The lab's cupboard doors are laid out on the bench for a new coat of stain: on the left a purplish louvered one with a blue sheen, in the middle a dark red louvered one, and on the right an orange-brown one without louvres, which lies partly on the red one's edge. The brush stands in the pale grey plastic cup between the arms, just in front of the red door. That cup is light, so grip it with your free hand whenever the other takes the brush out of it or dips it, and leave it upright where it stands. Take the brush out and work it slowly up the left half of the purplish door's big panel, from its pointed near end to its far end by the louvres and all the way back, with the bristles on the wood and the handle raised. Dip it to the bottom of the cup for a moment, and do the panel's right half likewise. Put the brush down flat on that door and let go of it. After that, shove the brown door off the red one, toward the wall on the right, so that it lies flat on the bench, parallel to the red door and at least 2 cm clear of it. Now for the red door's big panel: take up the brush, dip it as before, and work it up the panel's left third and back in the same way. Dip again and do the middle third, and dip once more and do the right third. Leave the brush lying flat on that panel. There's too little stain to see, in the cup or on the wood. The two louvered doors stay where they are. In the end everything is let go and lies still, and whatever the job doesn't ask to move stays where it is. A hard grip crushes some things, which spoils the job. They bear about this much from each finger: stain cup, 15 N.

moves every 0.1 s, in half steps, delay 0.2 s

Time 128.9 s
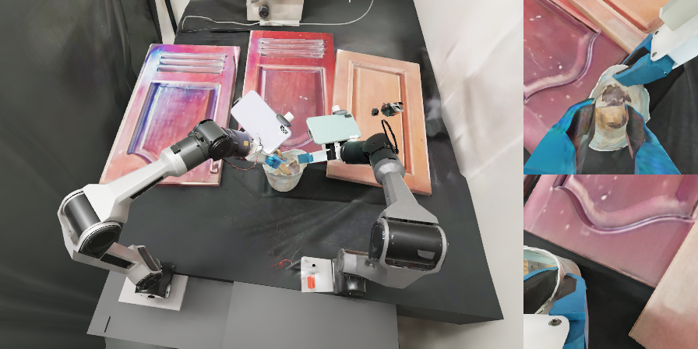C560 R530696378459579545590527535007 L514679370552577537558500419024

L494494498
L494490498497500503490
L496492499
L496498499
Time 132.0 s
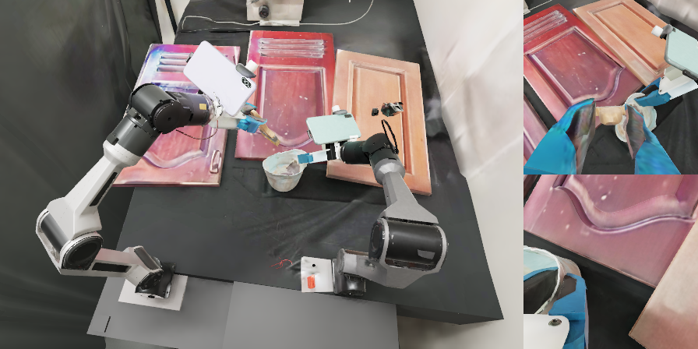C560 R530696378459579545590527535007 L497642378553567552569500428024

L434516531501480498490
L427514523503480497490
L422512520505480497490
L415514516507478495490
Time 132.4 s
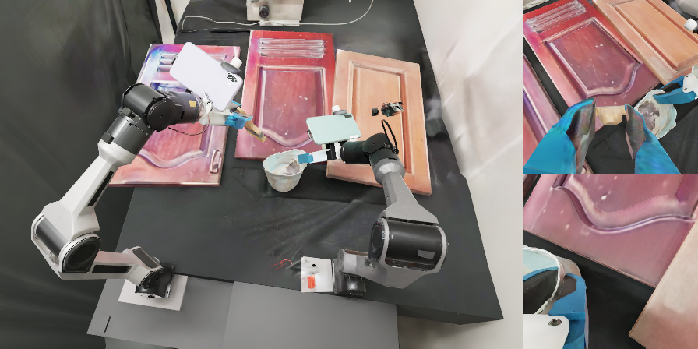C560 R530696378459579545590527535007 L485647382547568557577500437024

L442506512507484495490
L441506509508484496490
L435508504508482496490
L421514503508480496490
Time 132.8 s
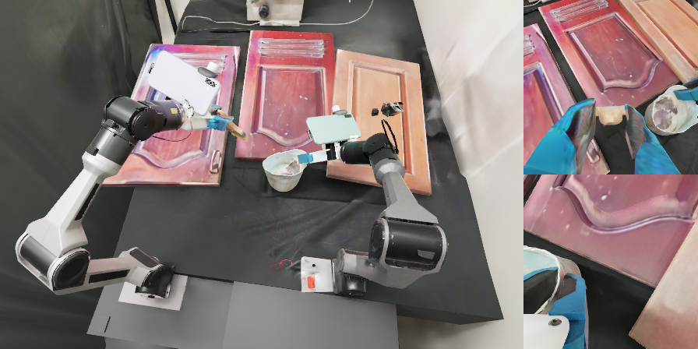C560 R530696378459579545590527535007 L474650383542567562583500444024

L413518499509476495490
L414518495511476496490
L416518489511476496490
L443508495511484496490
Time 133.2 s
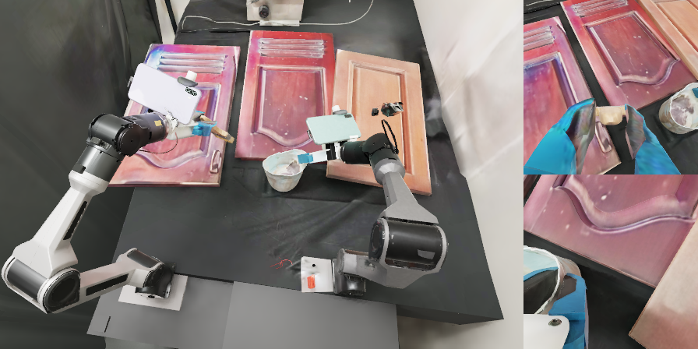C560 R530696378459579545590527535007 L460654381534564568589500455024

L444510493511484496490
L436512490511482496490
L424518485511478496490
L445512492510484498490
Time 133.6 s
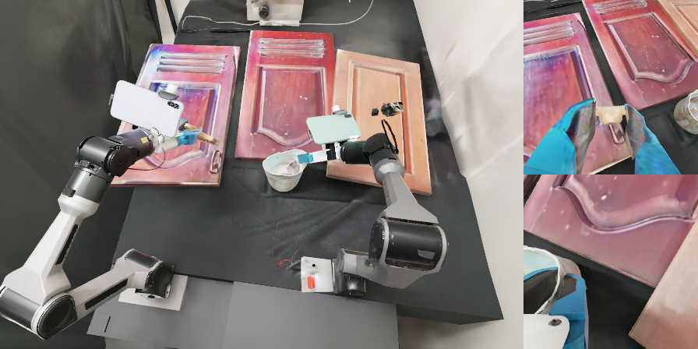C560 R530696378459579545590527535007 L452657379530562573593500462024

L448516489508484496490
L444522483508482499490
L431530477508478499490
L453520485507484498490
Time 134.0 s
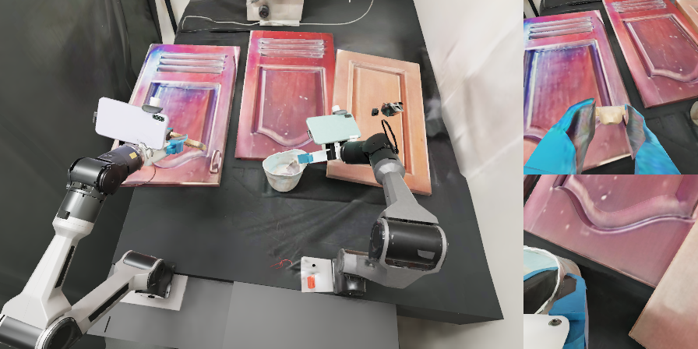C560 R530696378459579545590527535007 L440662375521560577596500474024

L454520486507484498490
L457520486508486499490
L457524486507486498490
L462522487506486499490
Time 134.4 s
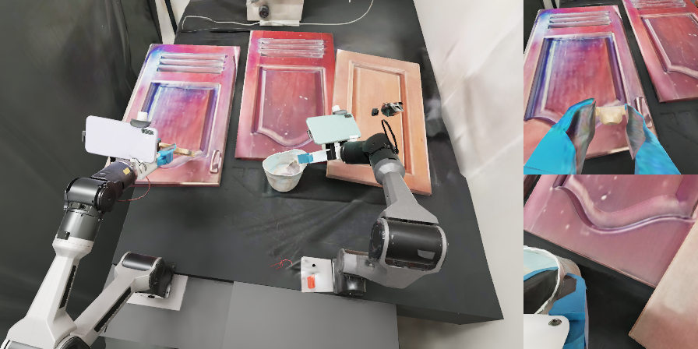C560 R530696378459579545590527535007 L433667371515559580598500481024

L479510494506492499490
L488508498506496499490
L489510501506496499490
L487512503506496502490
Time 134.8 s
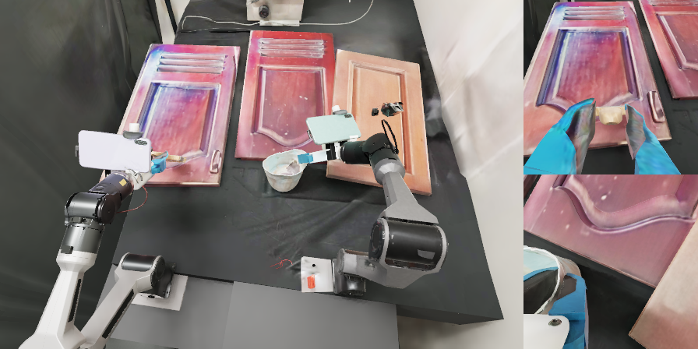C560 R530696378459579545590527535007 L428671369510559580599500488024

L493512502506498499490
L493508502506496499490
L492504504506498499490
L496504505
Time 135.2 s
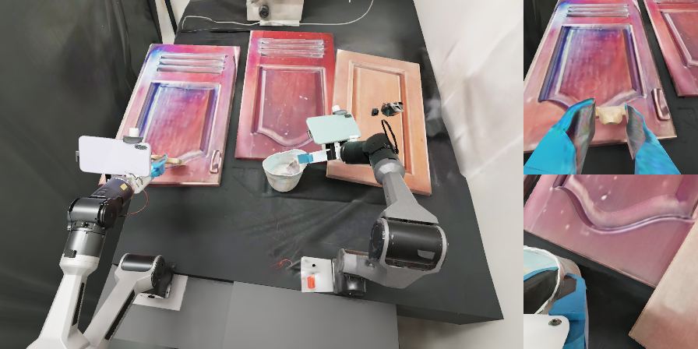C560 R530696378459579545590527535007 L426674368508558581599500490024

L498506506
L503504505
L502500507
L502494507
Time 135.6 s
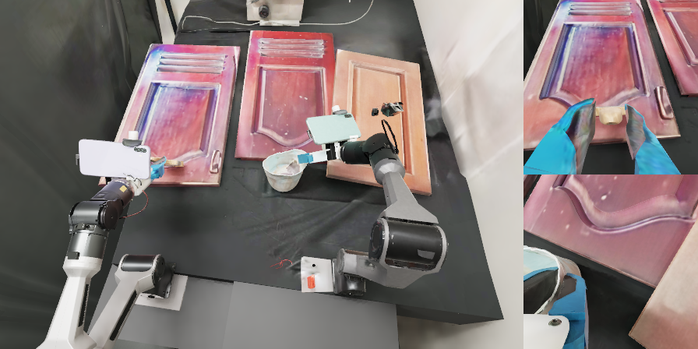C560 R530696378459579545590527535007 L426676368508558581599500490024

L502492507
L501492506
L499494507
L499494504
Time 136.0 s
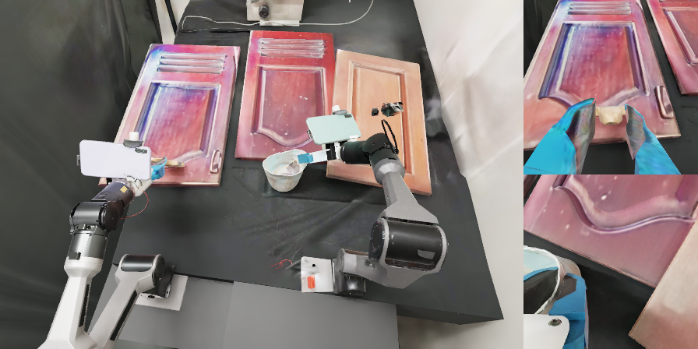C560 R530696378459579545590527535007 L426676368508558581599500490024

L502496504
hold
hold
hold
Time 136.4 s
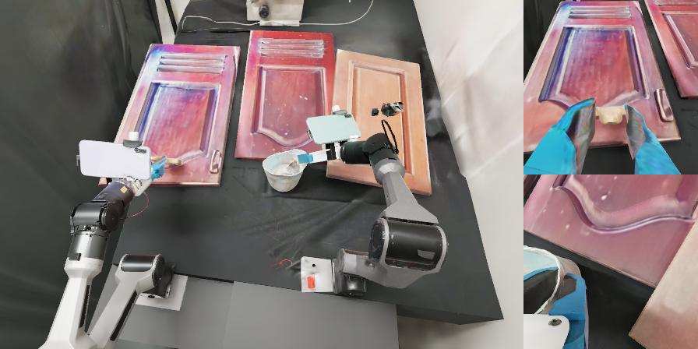C560 R530696378459579545590527535007 L426675369508556582599500490024

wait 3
L498510499
L498518499
L500524500
L500522500
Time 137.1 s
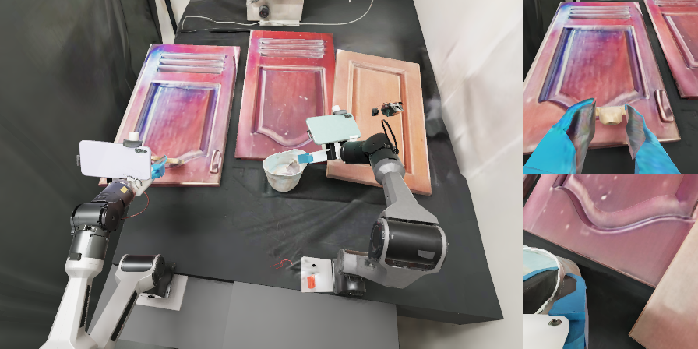C560 R530696378459579545590527535007 L426676368508557582599500490024

L501516498
L505516504503500500490
L511516509506502499490
L511514514508502499490
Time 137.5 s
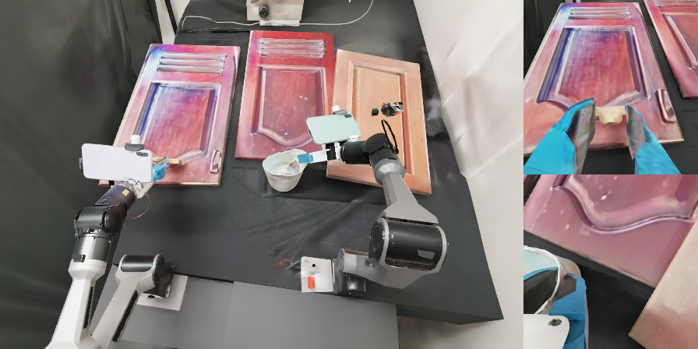C560 R530696378459579545590527535007 L426677369508554584599500490024

L513514516508504499490
L514514514507504498490
L513512516
L515508517
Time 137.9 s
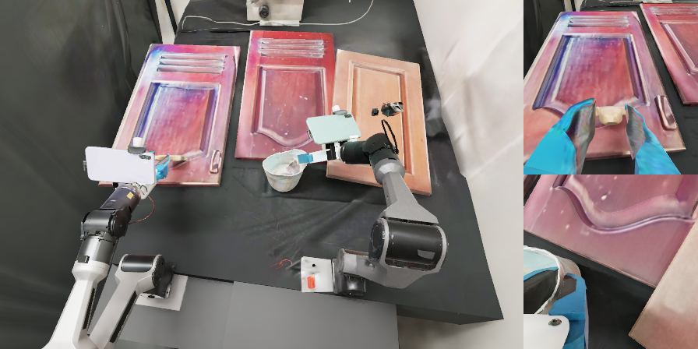C560 R530696378459579545590527535007 L427678372509549587599500489024

L515508520497504500490
L516508521
L514506521497504500490
L512506520
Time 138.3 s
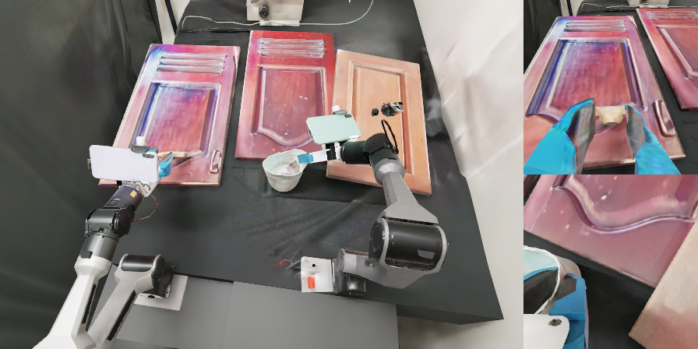C560 R530696378459579545590527535007 L429679376511547587599500487024

L511508522496504502490
L511506514
L513506516
L512506517
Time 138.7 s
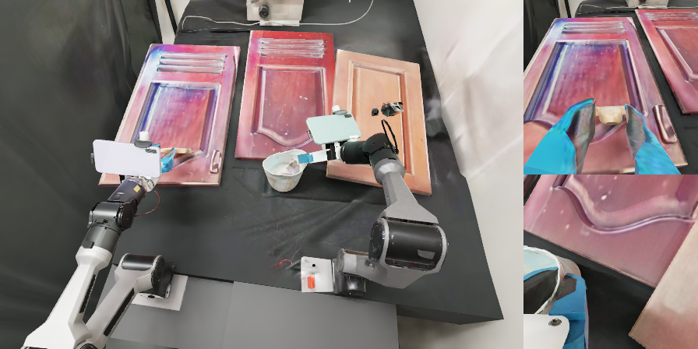C560 R530696378459579545590527535007 L430679379512547587599500487024

L511506522
L510506523497504500490
L510506523
L510506523
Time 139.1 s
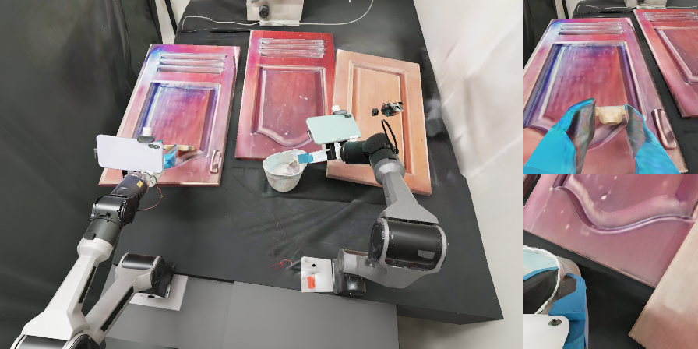C560 R530696378459579545590527535007 L431679382512548587599500486024

L508506525
L506506518
L503506518
L502506520
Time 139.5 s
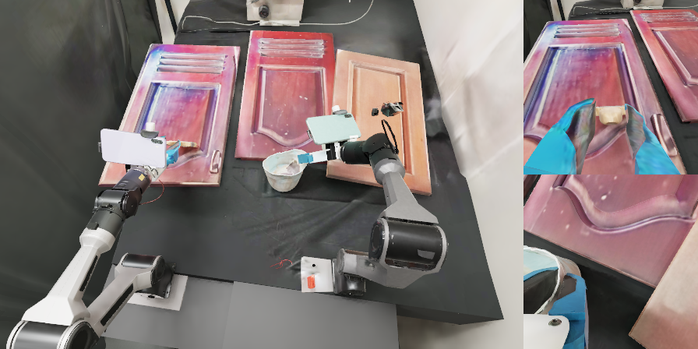C560 R530696378459579545590527535007 L433679385514547587599501484024

L502506523
L504506524
L504508524
L502510523494500501490
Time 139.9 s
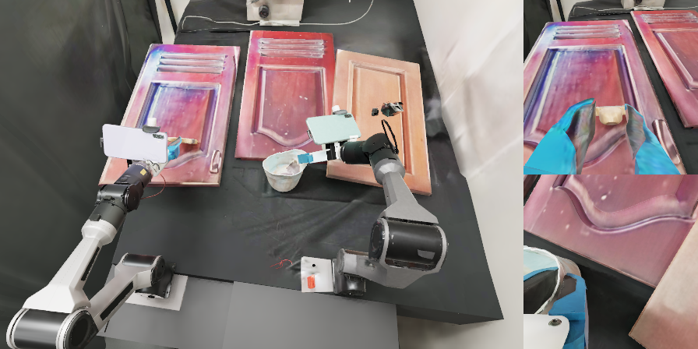C560 R530696378459579545590527535007 L433679389514548587599500484024

L502510523492500501490
L502510520493500499490
L502510520494500501490
L502510520494500501490
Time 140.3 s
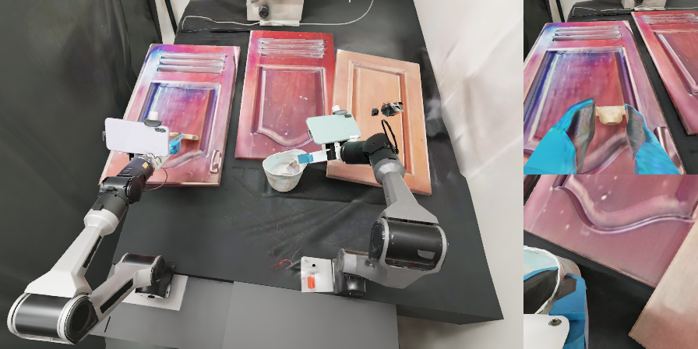C560 R530696378459579545590527535007 L434679393514548586599500484024

L502510523494500501490
L504510524492500501490
L504510524492500501490
L502510523492500501490
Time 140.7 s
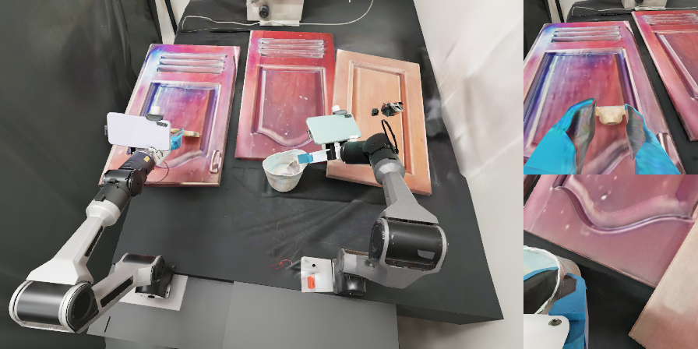C560 R530696378459579545590527535007 L434678397514549586599500484024

L501510521493500502490
L502510520493500502490
L501510514494500501490
L501510514494500501490
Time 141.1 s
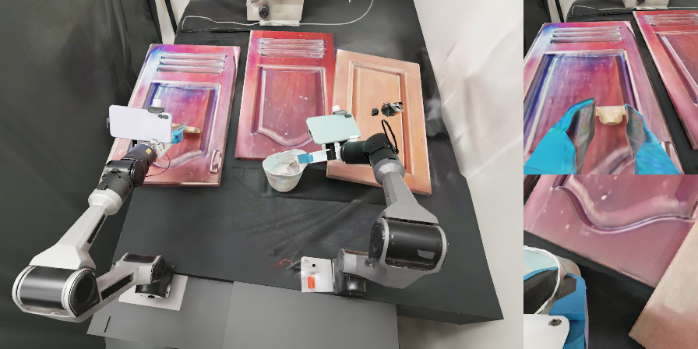C560 R530696378459579545590527535007 L434678401513550585599500484024

L503510515494502501490
L502510520493502502490
L502510523494500501490
L502510523
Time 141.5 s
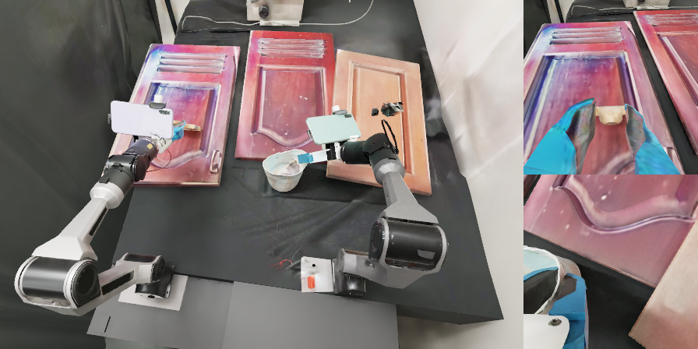C560 R530696378459579545590527535007 L435678404514551585599501484024

L502510523
L502510523
L502510520494500501490
L501510521493500502490
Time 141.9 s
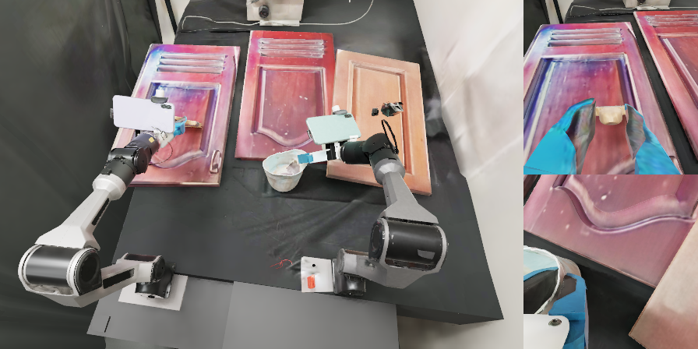C560 R530696378459579545590527535007 L435678407514551585599500484024

L501510521493500502490
L501510521
L501510521
L501510521
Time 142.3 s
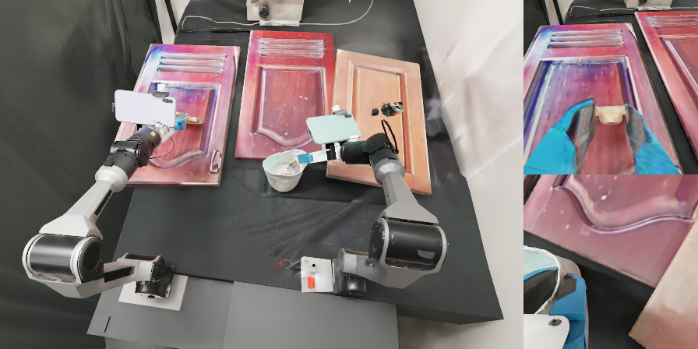C560 R530696378459579545590527535007 L435678412513552584599500484024

L501510521
L501510521
L500510516
L500510516
